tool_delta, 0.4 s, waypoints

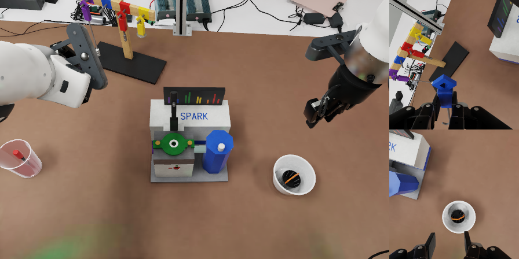R 321 523 332, 0 100 0, 93 0 36, 46. L -220 520 439, 14 72 68, 37 60 -71, 20. Camera 848, 6 87 49, 100 -7 0

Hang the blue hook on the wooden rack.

R500500500500500500499 L473392649500510431480
